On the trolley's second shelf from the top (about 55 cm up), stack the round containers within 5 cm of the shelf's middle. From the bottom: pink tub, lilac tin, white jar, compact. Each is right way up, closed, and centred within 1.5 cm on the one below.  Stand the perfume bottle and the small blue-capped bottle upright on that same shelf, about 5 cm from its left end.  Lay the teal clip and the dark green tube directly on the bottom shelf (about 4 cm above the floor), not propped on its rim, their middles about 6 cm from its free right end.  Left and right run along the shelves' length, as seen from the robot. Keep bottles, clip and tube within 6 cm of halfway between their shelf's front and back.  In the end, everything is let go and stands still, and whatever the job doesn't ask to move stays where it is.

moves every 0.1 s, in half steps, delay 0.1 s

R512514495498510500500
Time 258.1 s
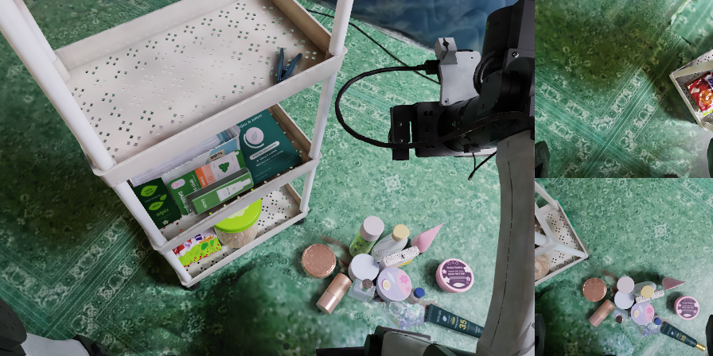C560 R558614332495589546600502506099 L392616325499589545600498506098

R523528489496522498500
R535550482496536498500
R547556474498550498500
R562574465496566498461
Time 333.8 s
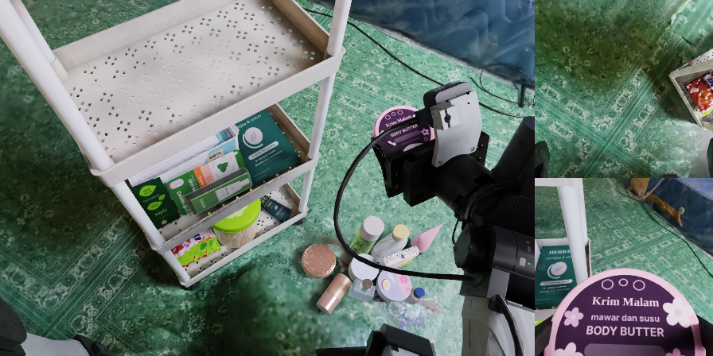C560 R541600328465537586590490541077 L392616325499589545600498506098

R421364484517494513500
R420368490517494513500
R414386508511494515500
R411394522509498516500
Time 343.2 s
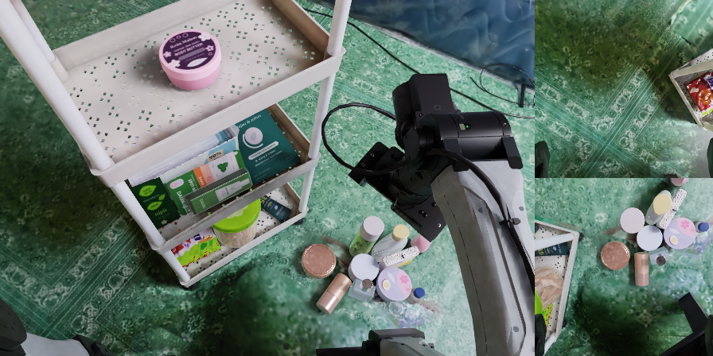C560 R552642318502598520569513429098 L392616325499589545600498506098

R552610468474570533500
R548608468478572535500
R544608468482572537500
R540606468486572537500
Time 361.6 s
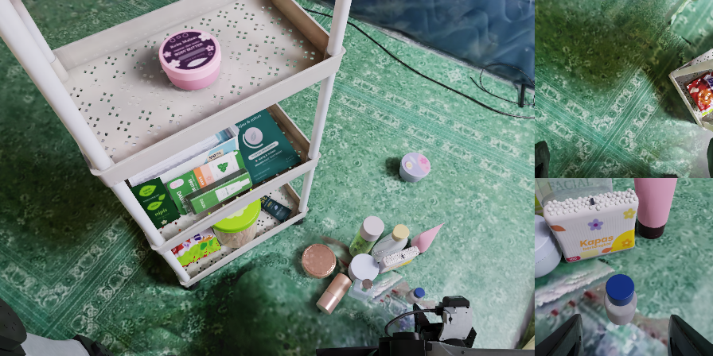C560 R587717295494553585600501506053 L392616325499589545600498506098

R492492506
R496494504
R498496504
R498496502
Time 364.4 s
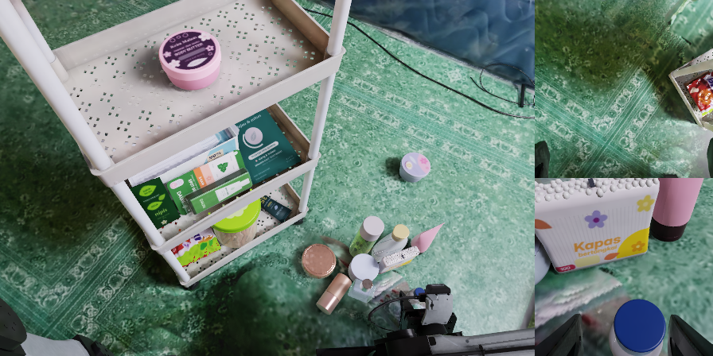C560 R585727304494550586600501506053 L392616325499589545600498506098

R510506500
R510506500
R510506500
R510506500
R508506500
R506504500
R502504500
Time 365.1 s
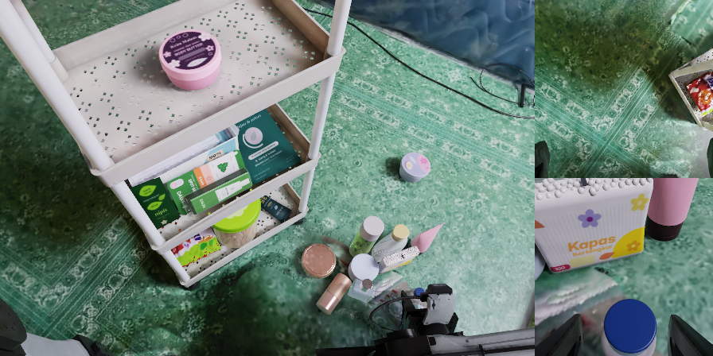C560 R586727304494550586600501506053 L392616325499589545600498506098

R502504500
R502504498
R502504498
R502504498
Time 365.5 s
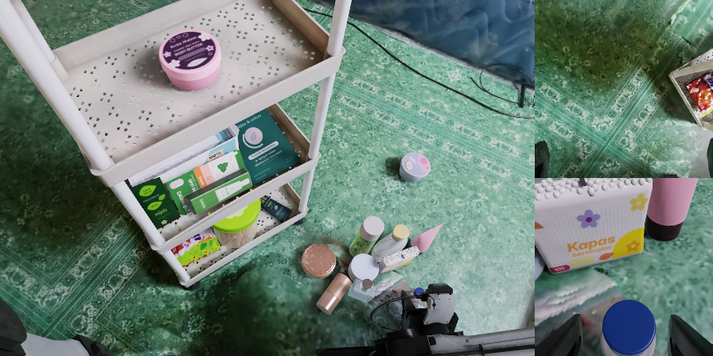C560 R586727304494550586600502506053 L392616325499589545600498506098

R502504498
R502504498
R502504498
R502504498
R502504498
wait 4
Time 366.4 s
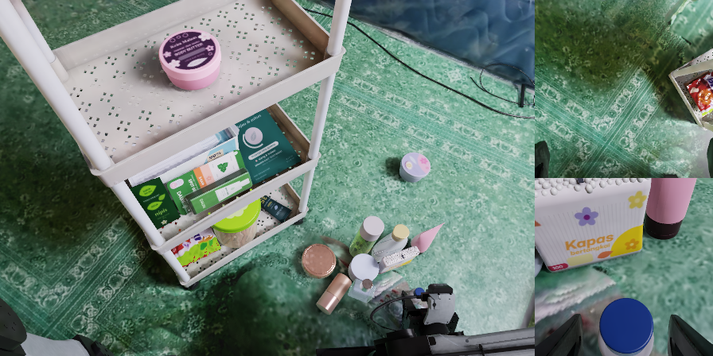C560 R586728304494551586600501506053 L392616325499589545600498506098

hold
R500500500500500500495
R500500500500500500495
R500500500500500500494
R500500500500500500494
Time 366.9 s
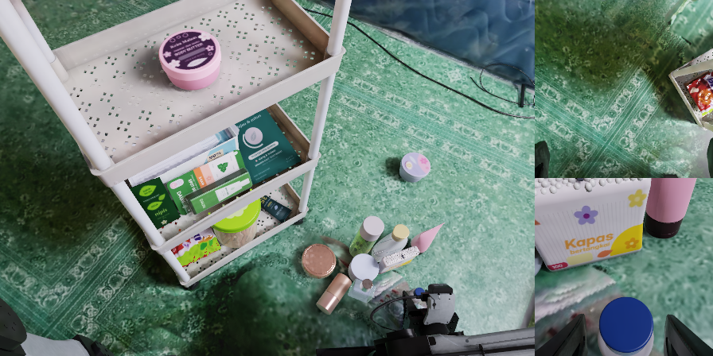C560 R586728304494551586600501506048 L392616325499589545600498506098

R500500500500500500494
R500500500500500500494
R500500500500500500494
R500500500500500500494
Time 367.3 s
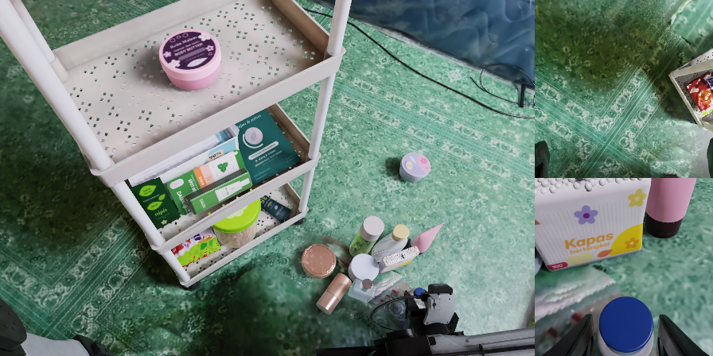C560 R586728304494551586600501506038 L392616325499589545600498506098

R500500500500500500494
R500500500500500500494
R500500500500500500494
R500500500500500500494
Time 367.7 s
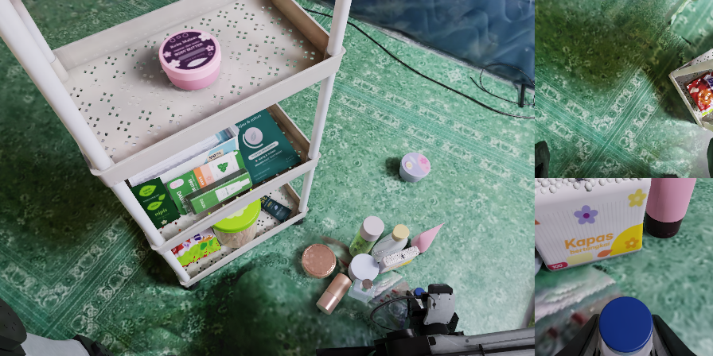C560 R586728304494551586600501506030 L392616325499589545600498506098

R500500500500500500494
R500500500500500500495
R500500500500500500495
R506482496502502496507
R512464493502502492500
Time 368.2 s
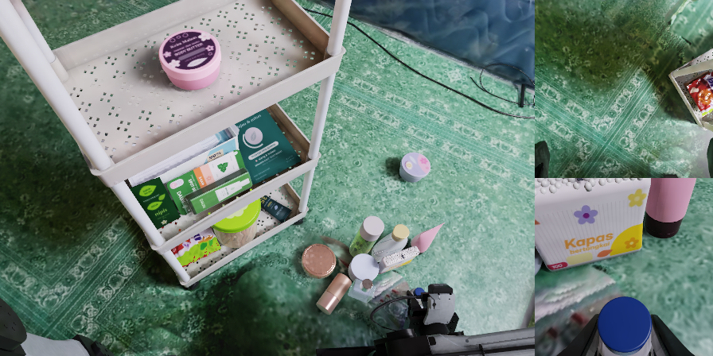C560 R586728304494551586600502506029 L392616325499589545600498506098

R516442491502502490500
R525426489505502488500
R514414499502494490500
R504408510502488490500
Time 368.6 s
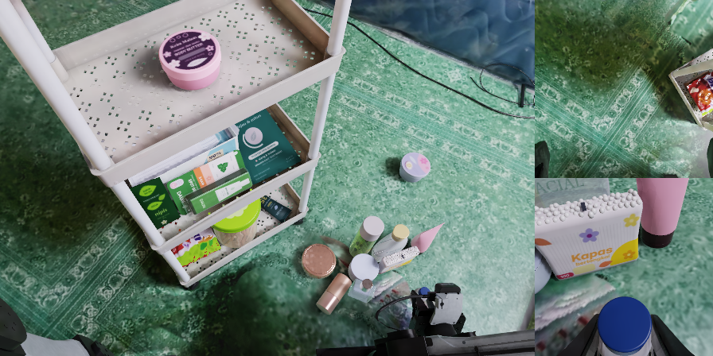C560 R587720303493551586600504505029 L392616325499589545600498506098

R497396524502484490500
R490392536504482494500
R476388543504480498500
R464388546504480500500
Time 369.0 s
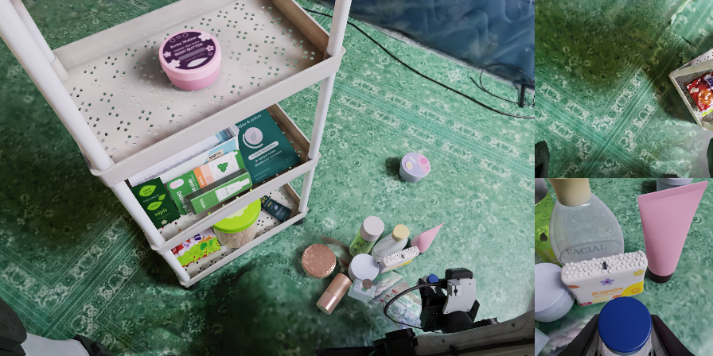C560 R584702307483551584599504517029 L392616325499589545600498506098

R461382552506480498500
R463380556506480498500
R451374554504480502500
R445366553504478502500
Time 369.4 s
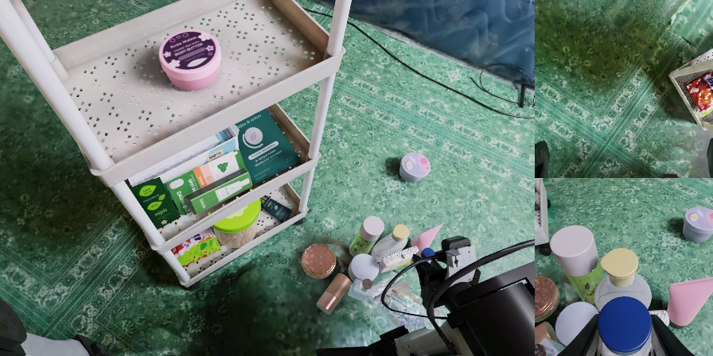C560 R577686314472551582595504530029 L392616325499589545600498506098

R441356551506480498500
R438354549506480498500
R430352539504484500500
R426352532504486500500
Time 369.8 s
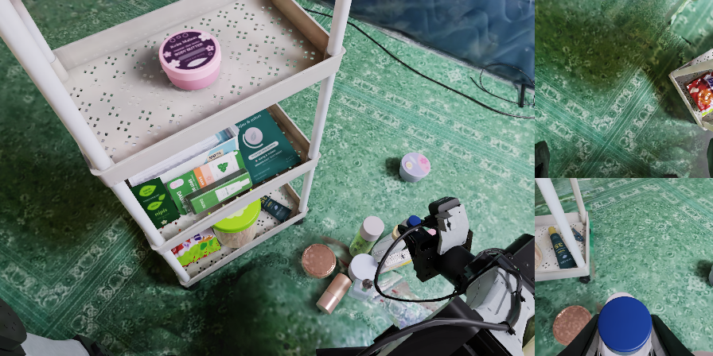C560 R564664321459550577589504545029 L392616325499589545600498506098

R423350524506488500500
R421352518506488500500
R421352510506490502500
R420352504506492504500
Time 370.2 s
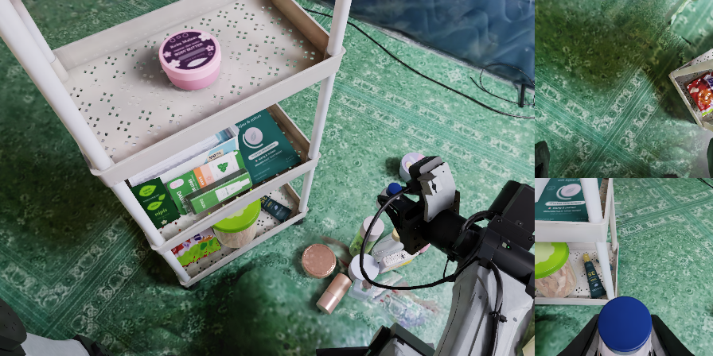C560 R549641324450548572582501557029 L392616325499589545600498506098

R420350496506492504500
R418350492506494506500
R420354490508494506500
R422358490506496510500
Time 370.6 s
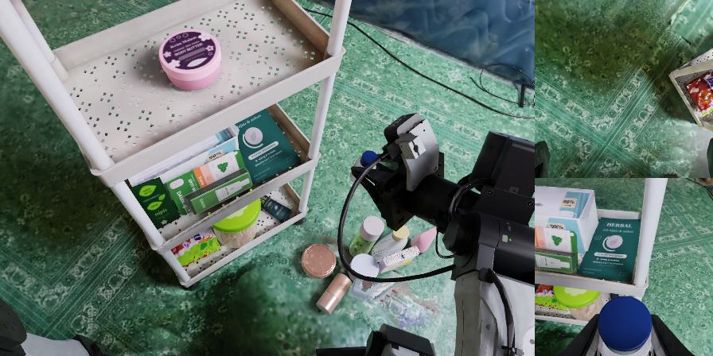C560 R533618324441545567575500566029 L392616325499589545600498506098

R424360488505496512500
R424360488505498512500
R420366492505498514500
R418364496507500516500
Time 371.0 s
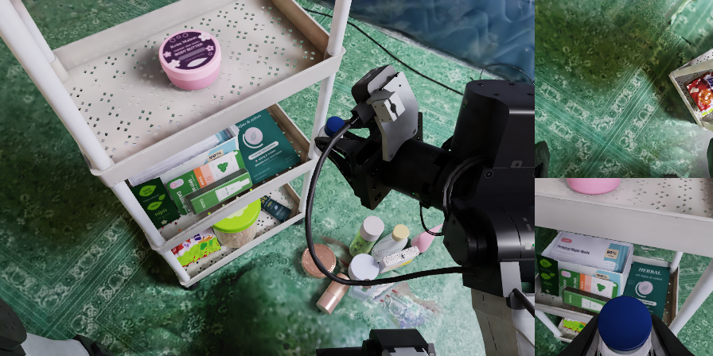C560 R517594321432539562567498575029 L392616325499589545600498506098

R412374504507502518500
R407380513505502518500
R394410529501506516500
R384434542499510512500
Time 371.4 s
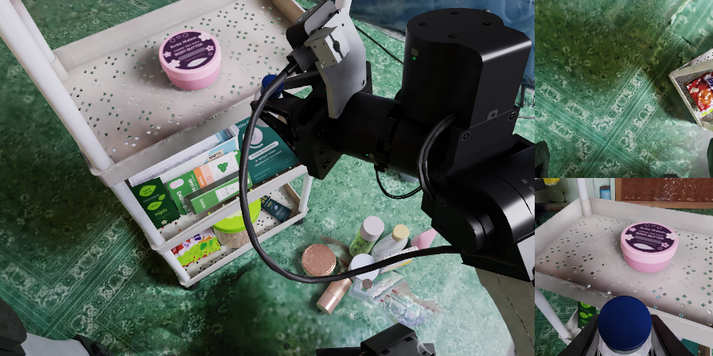C560 R497577320423534554558501582029 L392616325499589545600498506098

R377474550496512506500
R377490556496516502500
R381514554494516494500
R383526552492516490500
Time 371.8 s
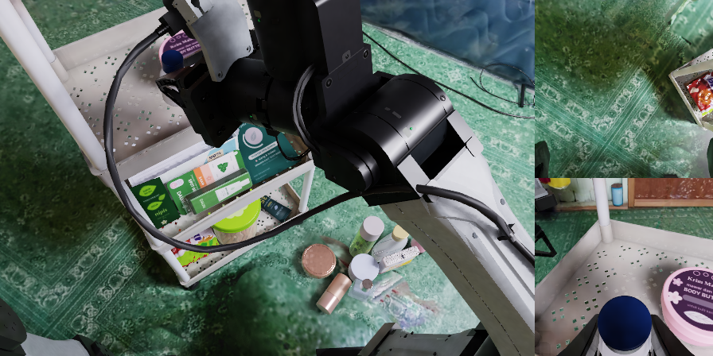C560 R472577326422539550555505583029 L392616325499589545600498506098

R406516545494514490500
R426502536496512490500
R451486528502510494500
R461476520508508500500
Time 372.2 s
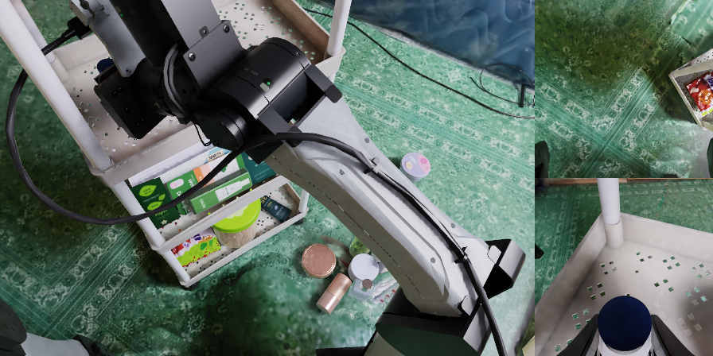C560 R452587333429552548558503582029 L392616325499589545600498506098

R485476511508506504500
R504478506508506508500
R512476503508506508500
R514480501506506506500
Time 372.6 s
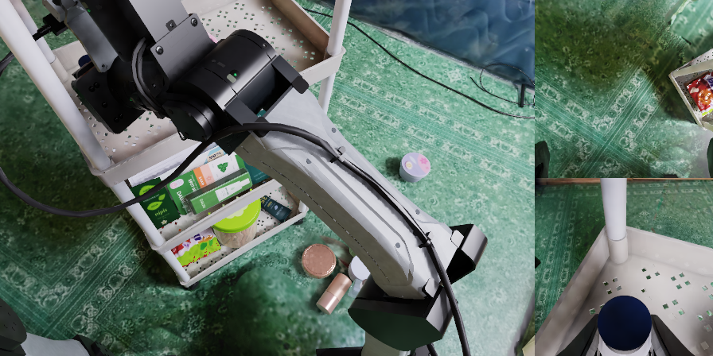C560 R449587335429552549558502581029 L392616325499589545600498506098

R510482500504506504500
R504488500504504502500
R504486500
R504486500
R504486500
R504486500
R504486500
R504486500
R504486500
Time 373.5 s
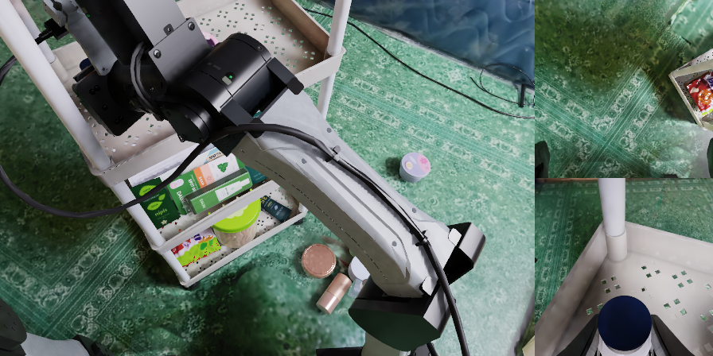C560 R449588335430552549558502581029 L392616325499589545600498506098

R504486500
R504486500
R504486500
R502486498
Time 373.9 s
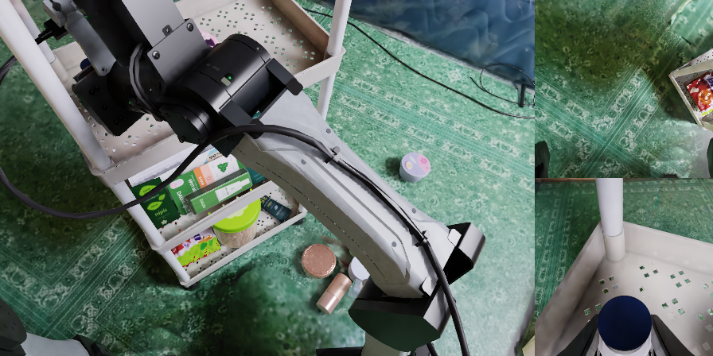C560 R449588335431552550559501581029 L392616325499589545600498506098

R502486498
R502486498
R502486498
R502486498
R502486498
R502486498
R502488498
R502488498
R502490498
R504490498
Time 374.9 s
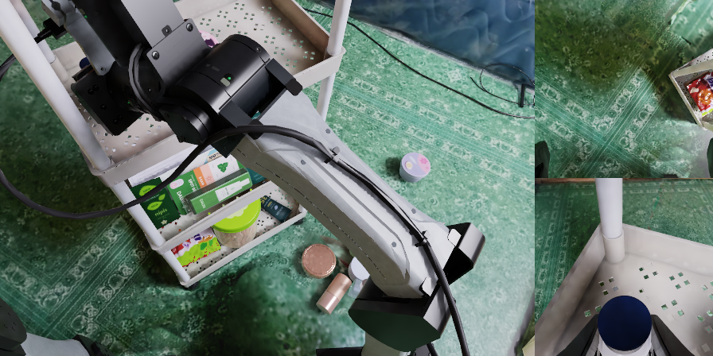C560 R449588335431552550559501580029 L392616325499589545600498506098

R504490498
R504490498
R504490498
R502490498
R502496500
R500502502500502502500
R500508504
R500520504496502498500
R500526504496502496500
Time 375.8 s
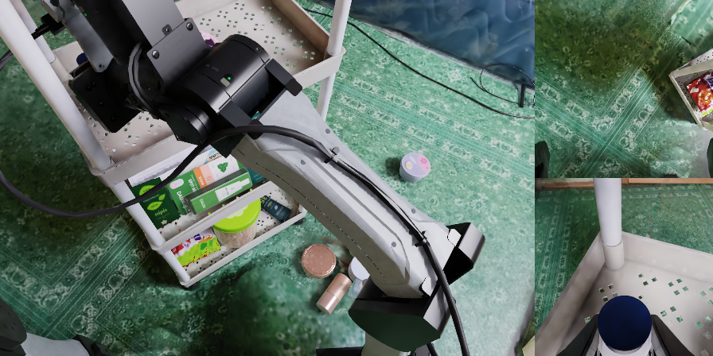C560 R448587336430550551560502580029 L392616325499589545600498506098

R500530506496502496500
R500528506496502496500
R500528504496500494500
R500526506496500494500
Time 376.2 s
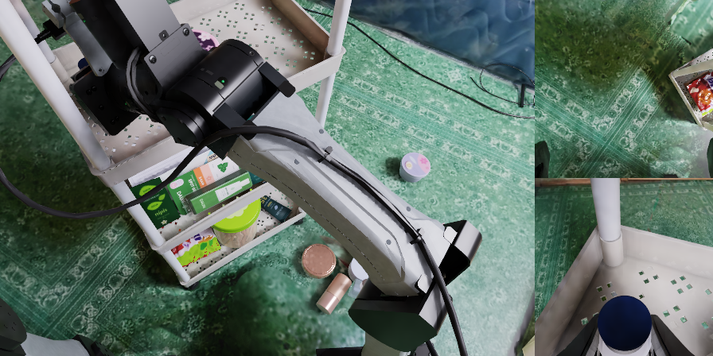C560 R448589337431551551560502580029 L392616325499589545600498506098

R498530506494500494500
R496536508494500492500
R496536508494500492500
R496540508492500492500
R496546508492500490500
R496552508491500488500
R496554508491500488500
R496558508491500486500
R496564508489500485500
R496564508489500485500
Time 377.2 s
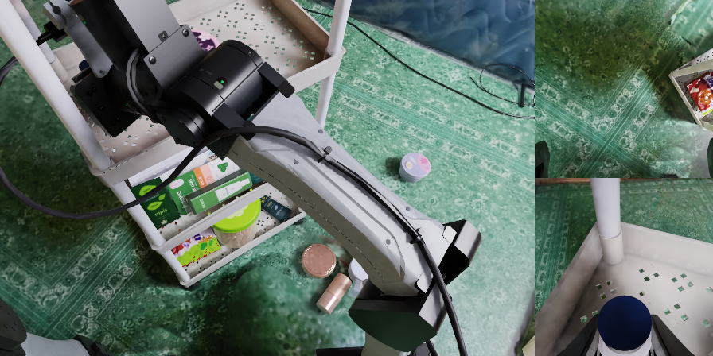C560 R448590337431552551560502580029 L392616325499589545600498506098

R494568508489500483500
R500500500500500500500
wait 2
R500504500
R500504500500500498522
R500504500500500498522
R500504500500500500512
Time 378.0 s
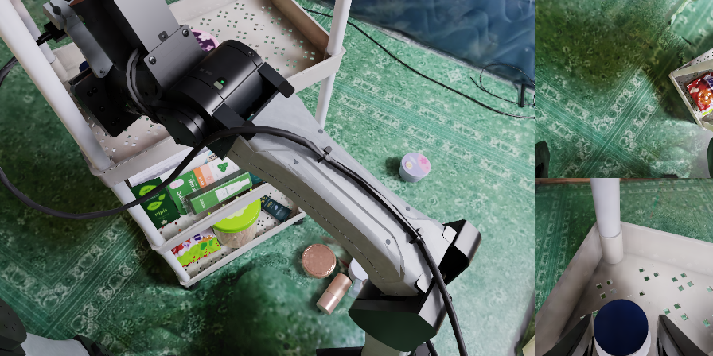C560 R448590337431552551560502580045 L392616325499589545600498506098

hold
R500506500
R502508498
R519498485
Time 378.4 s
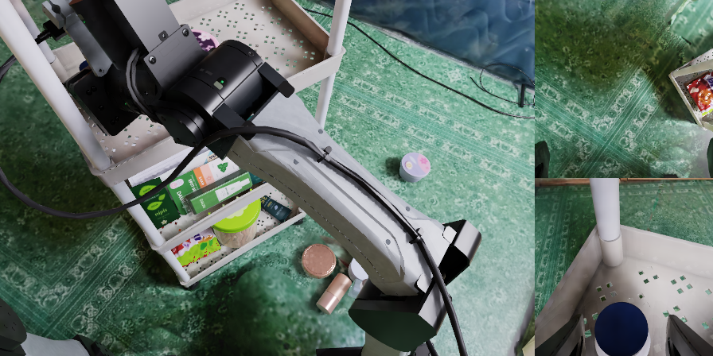C560 R448590337431551551560502580051 L392616325499589545600498506098

R538486470
R554466457
R563450449500500502500
R578460460500506502495
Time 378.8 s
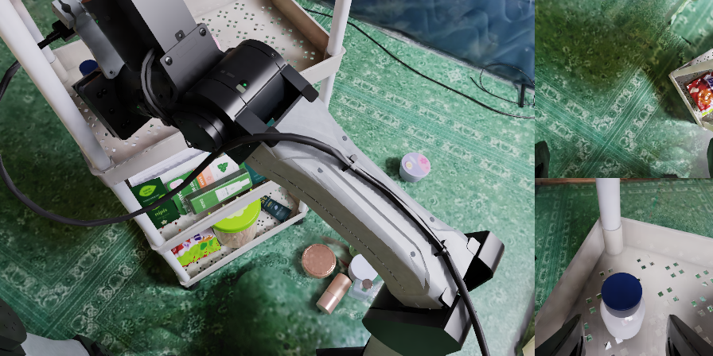C560 R453586333431551551560502580051 L392616325499589545600498506098

R592474470496514502495
R612488459494522500500
R623498450492530498500
R631514450490540496500
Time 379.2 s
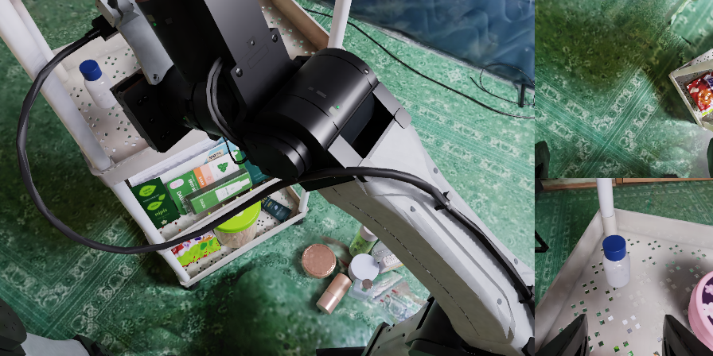C560 R471579323434550555566504575046 L392616325499589545600498506098

R632524456490550498500
R622564470484558493500
R613598485480564491500
R598630501477568489500
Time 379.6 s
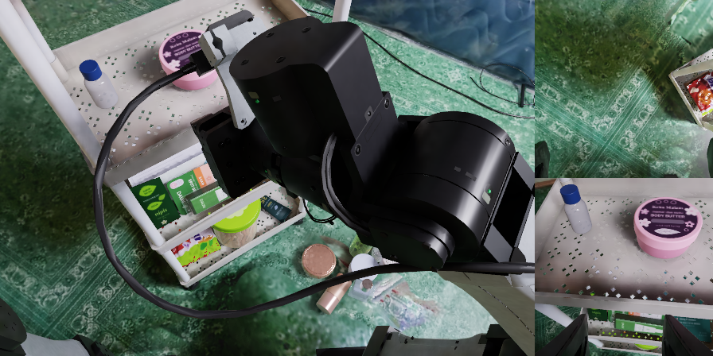C560 R489582314446553565579506561046 L392616325499589545600498506098

R588644508475570489500
R582650510477570489500
R578650510478570491500
R578648508482572495500
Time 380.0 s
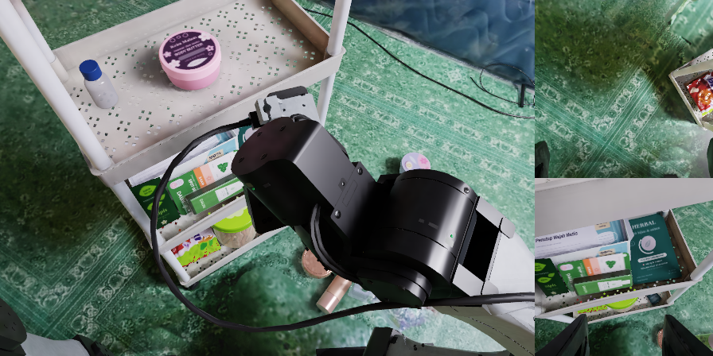C560 R503605313472565571595506531046 L392616325499589545600498506098

R580646506484572497500
R578646502486572497500
R574646500488570499500
R574648496490570498500
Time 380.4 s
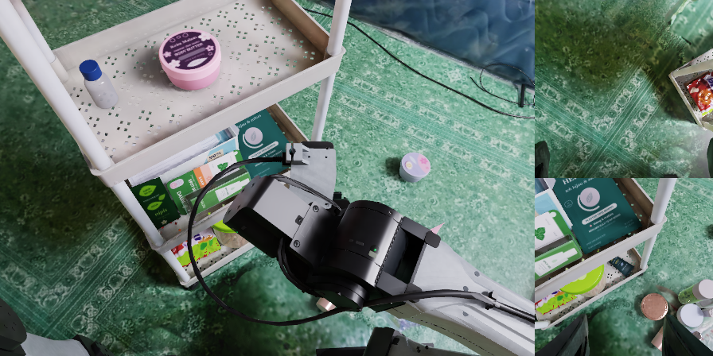C560 R514629313498573568600504499046 L392616325499589545600498506098

R573648492492570498500
R571648485492570498500
R571652479490570500500
R575648472492570500500
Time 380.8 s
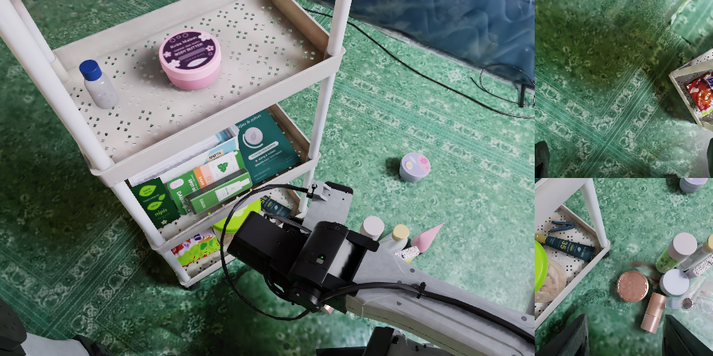C560 R524653311520578560594501466046 L392616325499589545600498506098

R580646466492570500500
R582644458492568500500
R582644452492568500500
R583636448494562498500
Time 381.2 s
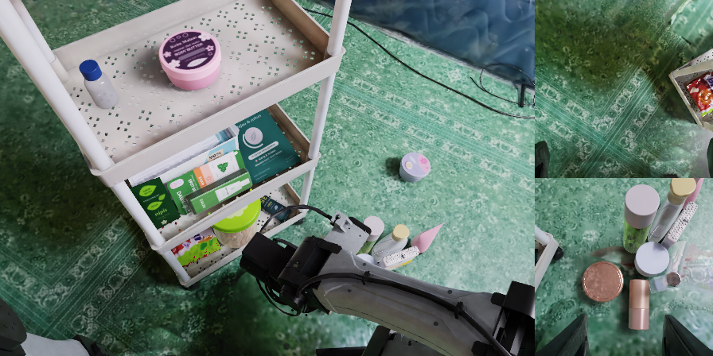C560 R534676307538580548578501437046 L392616325499589545600498506098

R585630444494558496500
R578606452496544496500
R572584457496532494500
R559556473494516490500
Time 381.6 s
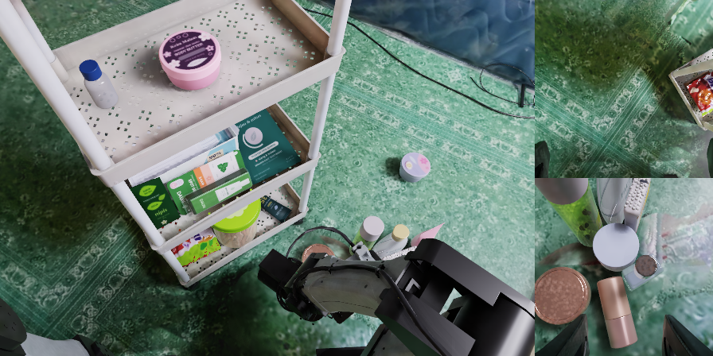C560 R545698302547580537557505418046 L392616325499589545600498506098

R553540483493506486500
R538526492493500488500
R530518495493498488500
R526510493493498488500
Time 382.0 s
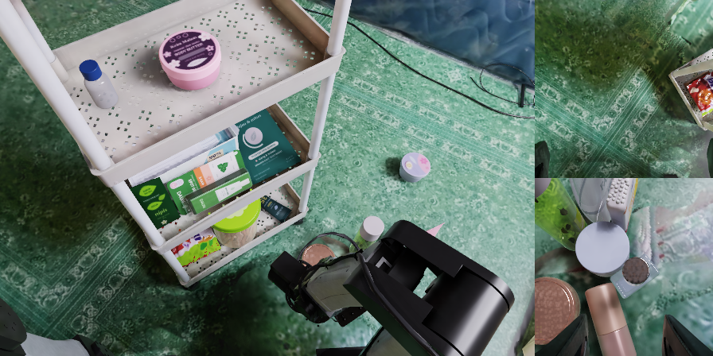C560 R547703303547581536553506416046 L392616325499589545600498506098

R527506487493498488500
R527504487493498488500
R527504485495498488500
R527504485495498488500
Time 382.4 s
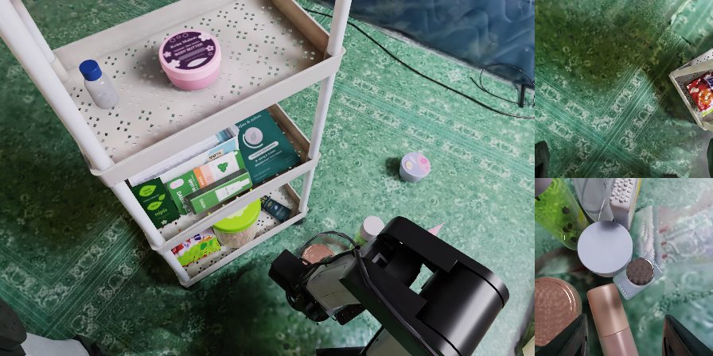C560 R547704303547581536554506416046 L392616325499589545600498506098

R529504485493500488500
R527502485493500488500
R527502485493500488500
R525502485495498488500
R525504487495498488500
R525504487495500488500
R527502485493500488500
R525502485495500488500
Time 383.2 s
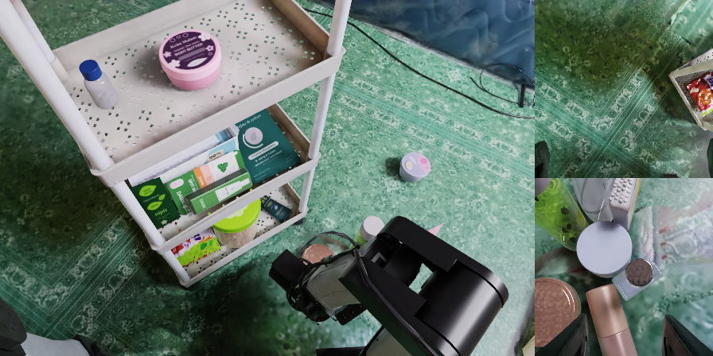C560 R547704303547581536554506416046 L392616325499589545600498506098

R525502487495500488500
R523502487495498488500
R525502487495498488500
R525502487495498488500
R525502487495498488500
R525502485495500488500
R525502485495500488500
R525502487495500488500
R523502487494498490500
R523502487495498488500
R525502485495500488500
R525502487495500488500
R535510488493498486500
R545516486491498484500
R557524483489498479500
R561528481487498477500
